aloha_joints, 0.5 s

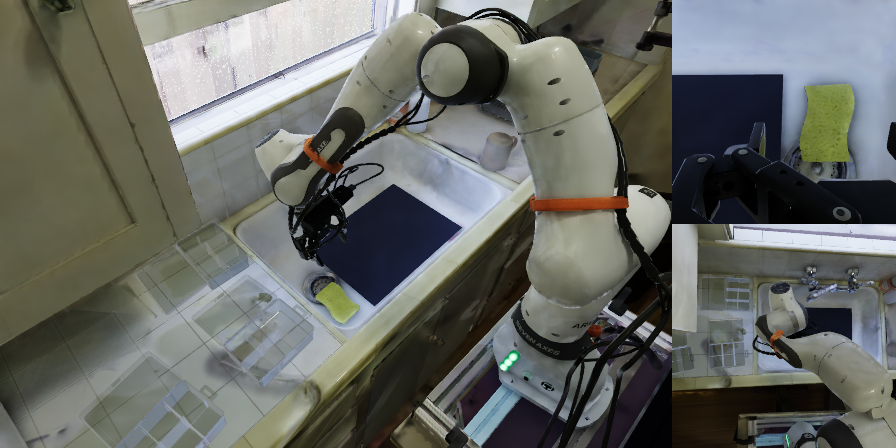R joints -5 41 19 -108 -19 118 24, 476 102 18, -45 -17 -88, -7 99 -15, 88. Camera -49 565 868, 51 -46 -73, -67 -74 0
[-0.079, 0.713, 0.329, -1.889, -0.323, 2.062, 0.414, 1.00]

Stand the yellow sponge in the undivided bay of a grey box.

[-0.045, 0.936, 0.297, -1.703, -0.342, 2.083, 0.416, 1.00]
